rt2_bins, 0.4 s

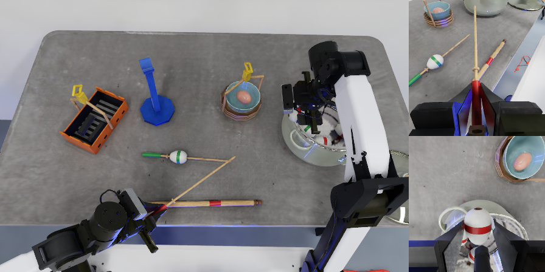R 401 -268 192, 14 6 -99, 99 1 14, 41. L 151 96 132, 47 -64 -61, -80 -60 0, 13. Camera -6 -1 852, 45 -1 -89, 1 -100 2

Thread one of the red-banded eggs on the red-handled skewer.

0 108 168 117 129 140 185 255 128 128 128 128 128 128 255
